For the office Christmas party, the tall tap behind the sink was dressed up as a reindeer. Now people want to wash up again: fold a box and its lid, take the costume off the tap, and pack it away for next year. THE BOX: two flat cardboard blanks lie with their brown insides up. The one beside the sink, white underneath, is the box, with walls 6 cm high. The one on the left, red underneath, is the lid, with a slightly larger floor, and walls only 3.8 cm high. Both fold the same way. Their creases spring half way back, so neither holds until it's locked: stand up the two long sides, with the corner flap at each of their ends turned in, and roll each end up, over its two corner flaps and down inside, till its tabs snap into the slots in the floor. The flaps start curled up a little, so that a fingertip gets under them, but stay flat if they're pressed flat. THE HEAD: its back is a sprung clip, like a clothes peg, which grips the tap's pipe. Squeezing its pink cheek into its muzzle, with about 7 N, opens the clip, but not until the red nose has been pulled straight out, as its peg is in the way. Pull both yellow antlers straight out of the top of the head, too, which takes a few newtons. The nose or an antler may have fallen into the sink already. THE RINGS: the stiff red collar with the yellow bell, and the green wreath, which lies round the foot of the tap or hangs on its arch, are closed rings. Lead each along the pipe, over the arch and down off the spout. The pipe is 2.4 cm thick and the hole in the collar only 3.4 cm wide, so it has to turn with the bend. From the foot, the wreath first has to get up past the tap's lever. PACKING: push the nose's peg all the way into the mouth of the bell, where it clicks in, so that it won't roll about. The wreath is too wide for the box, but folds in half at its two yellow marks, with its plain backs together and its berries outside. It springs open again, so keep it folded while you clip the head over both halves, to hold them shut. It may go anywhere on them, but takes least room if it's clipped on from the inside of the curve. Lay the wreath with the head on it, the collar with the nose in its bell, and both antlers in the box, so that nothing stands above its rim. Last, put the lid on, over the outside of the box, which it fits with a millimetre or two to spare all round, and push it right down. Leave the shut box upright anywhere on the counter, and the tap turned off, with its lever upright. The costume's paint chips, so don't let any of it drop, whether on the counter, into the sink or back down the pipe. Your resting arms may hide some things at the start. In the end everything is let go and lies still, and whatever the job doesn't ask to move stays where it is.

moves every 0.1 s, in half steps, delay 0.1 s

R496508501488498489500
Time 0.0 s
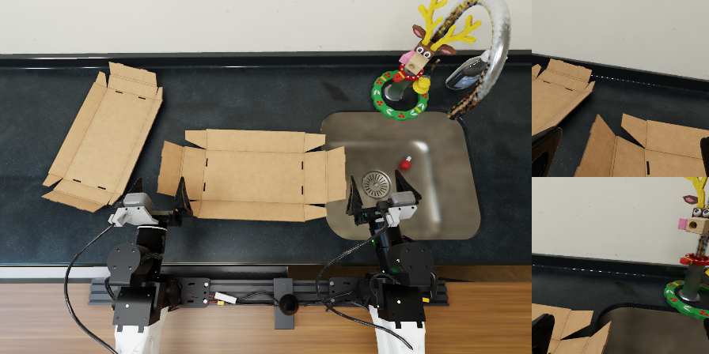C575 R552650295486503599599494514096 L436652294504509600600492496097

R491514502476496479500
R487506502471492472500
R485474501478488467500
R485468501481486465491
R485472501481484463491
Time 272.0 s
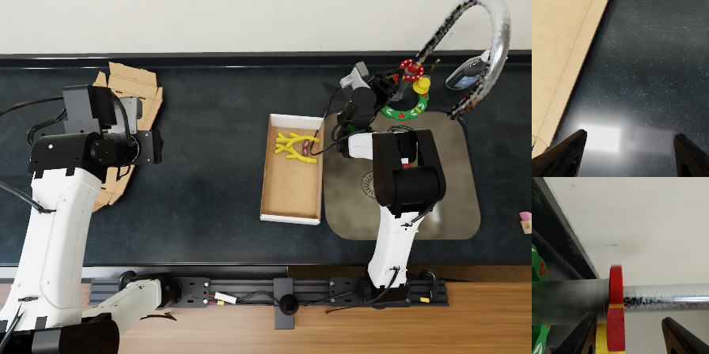C575 R583665367574500567500400500043 L428648313501591541600499500061

R514506509496496499500
R511506506
R511506504
R511506504
R511506504
R511506504
R511506504
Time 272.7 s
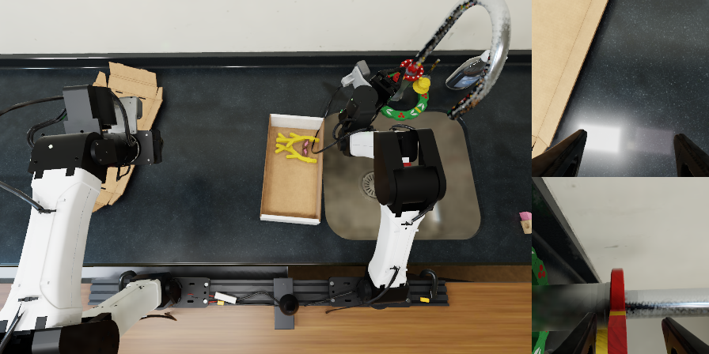C575 R584665369574501567500400500043 L428648313501591541600499500061

R509504504
R504504503
hold
R500502500500498500460
R500502500500498500460
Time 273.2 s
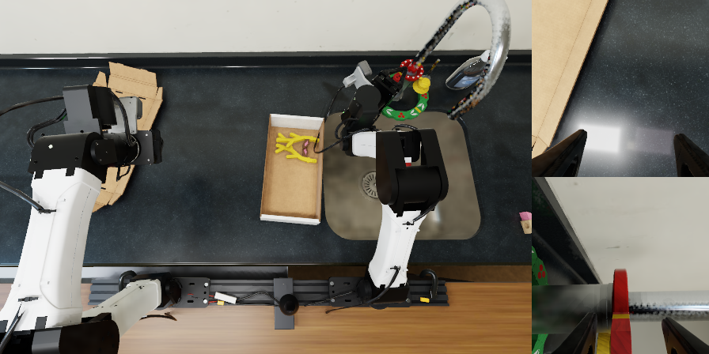C575 R585666369573501568500400501030 L428648313501591541600499500061

R500502500500498500483
R500504498498500500491
R500504498498500500491
R500504498498500500491
R500504498
R500504498
R500504498
R500504498
R500504498
R500504498
R500504498
R500504498
R500504498
R500504498
R500504498
R500504498
R500504498
R500476498
R500446498
R498418498
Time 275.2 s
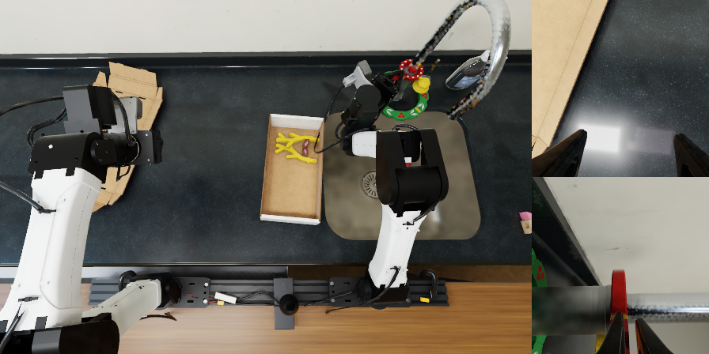C575 R585665369573502568500400503010 L428648313501591541600499500061

R499394496508500500491
R499368496514500501491
R498350498518500502491
R498338500520500502491
R500334502522500501491
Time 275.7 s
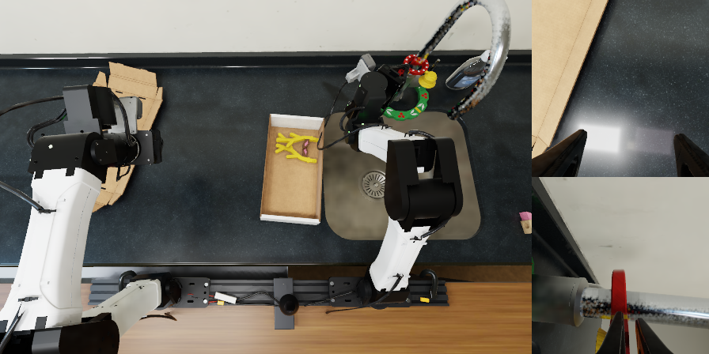C575 R585657368573508568499401513010 L428648313501591541600499500061

R500358502524500501491
R498358502524500501491
R500358500518500500491
R500348498521502498491
R499358496525502499491
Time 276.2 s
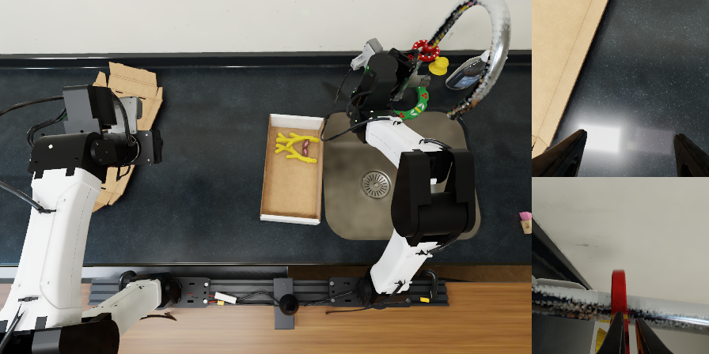C575 R585645369573509568499401515010 L428648313501591541600499500061

R499360494525502499491
R499370494521504496491
R499362494524506495491
R498360491533508497491
R496360489543510499491
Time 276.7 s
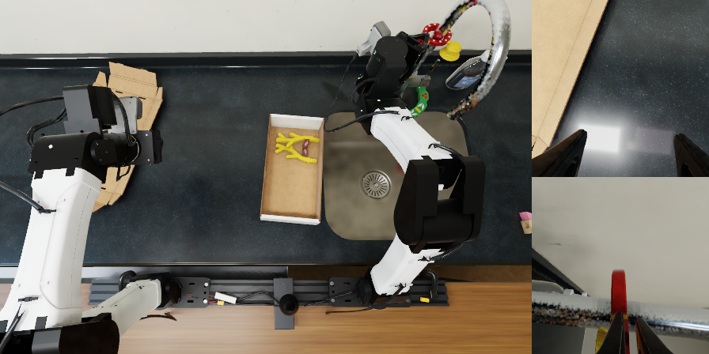C575 R586633371575505566497401511010 L428648313501591541600499500061

R494368489551512502491
R492378488552516507491
R495396487549518510491
R492420488545518511491
R493440486541516517491
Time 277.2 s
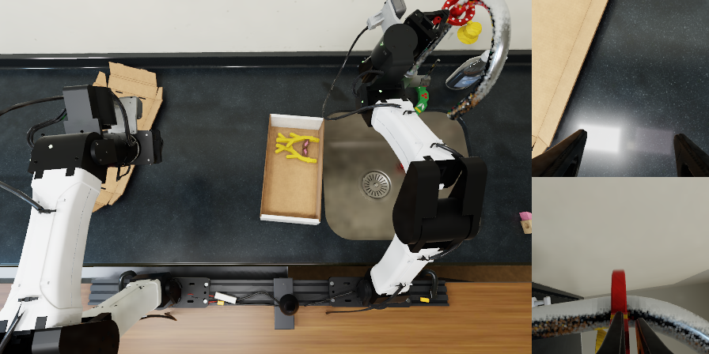C575 R586616370580490559498401485010 L428648313501591541600499500061

R493442486543516519491
R491436482549514522491
R492432480550514525491
R491436476550512527491
R491438476552510527491
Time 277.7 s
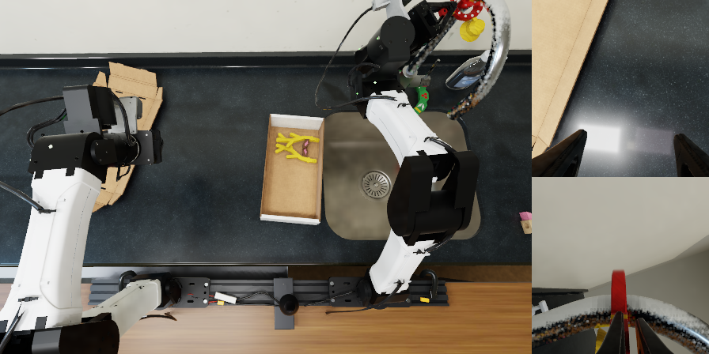C575 R586611369585487551505405468010 L428648313501591541600499500061

R491444474550508527491
R491446474550506527491
R490446471552506527491
R490440467554506527491
R491438463556504528491
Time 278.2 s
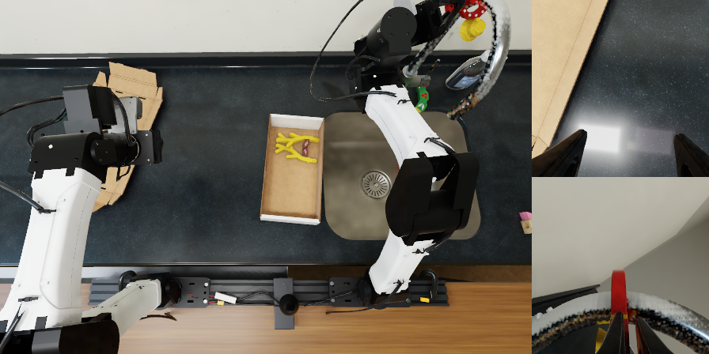C575 R586607366589488544514416448010 L428648313501591541600499500061

R492436460556504528491
R491430455558504526491
R492422447560504527491
R494416440561504529491
R496412432563506529491
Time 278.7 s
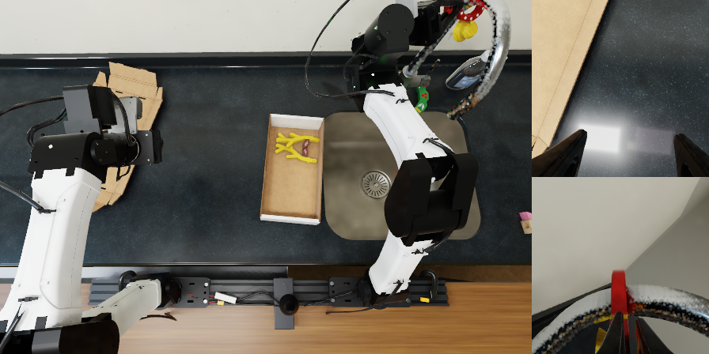C575 R585607366590490543524429433010 L428648313501591541600499500061

R497412426565506530491
R499424426563506529491
R496438428558506528491
R493452433550504525491
R492460439543504521491
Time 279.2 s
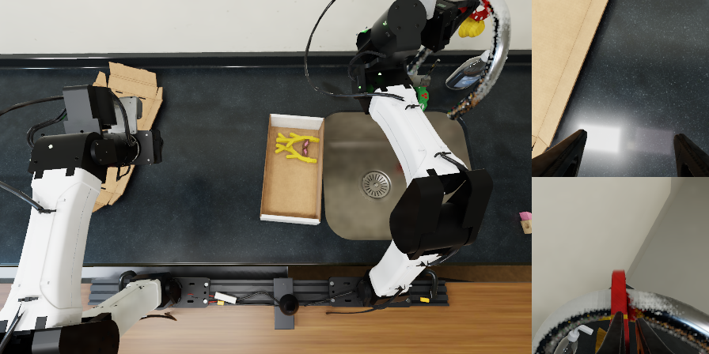C575 R585599358592491539530454416010 L428648313501591541600499500061

R494466448533504517491
R494470452529506516491
R494472452529506516491
R494474448529506516491
R495476446529508516491
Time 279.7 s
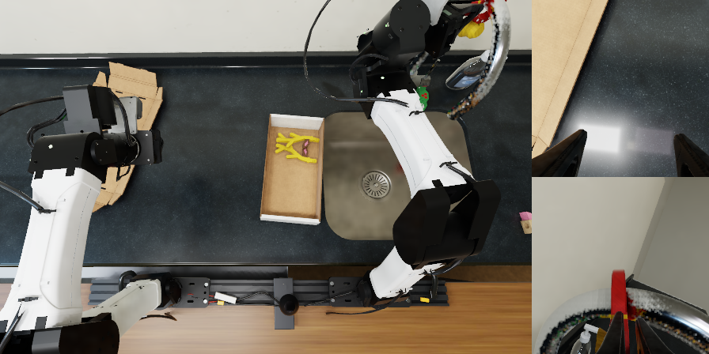C575 R585597355592492538534468411010 L428648313501591541600499500061

R496478448528508514491
R495480456520508512491
R496482460514508509491
R495482462513508509491
R495484464511508508491
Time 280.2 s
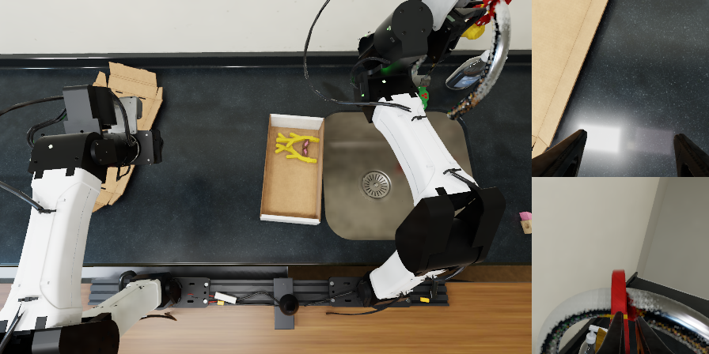C575 R584596352592492538535477409010 L428648313501591541600499500061

R495484464511508508491
R495484464511508508491
R495484464511508508491
R497484465509508508491
R495484464509508508491
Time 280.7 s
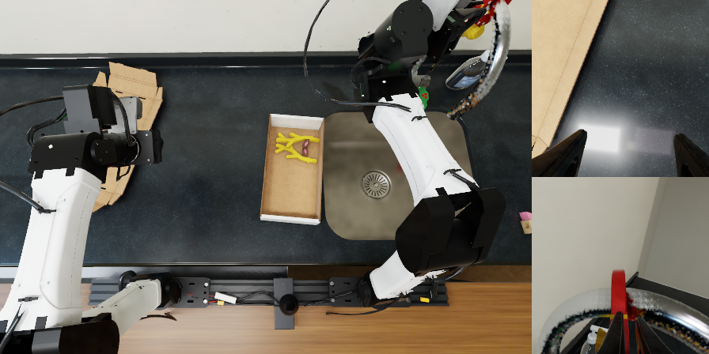C575 R584596352592492538535477409010 L428648313501591541600499500061

R497484465509508506491
R497484465509508506491
R497484465509508506491
R497484467507508506491
R497484467507508506491
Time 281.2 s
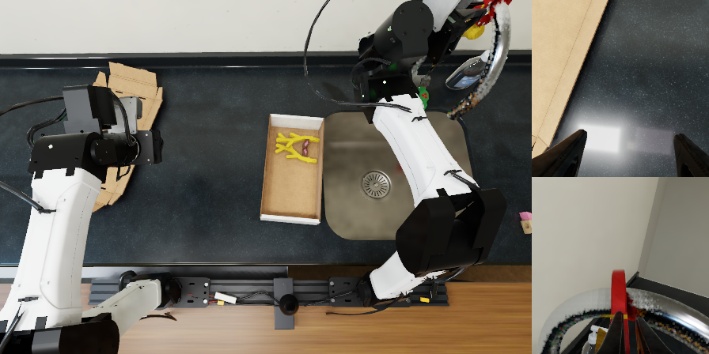C575 R584596352592492538535479409010 L428648313501591541600499500061

R497484467507508506491
R497484467507508506491
R497484467505508505491
R494484468505508505491
R494484468505508505491
R496484469505508505491
R496484469505508505491
R494484468507508506491
R495486454518508512491
R494488442527508518491
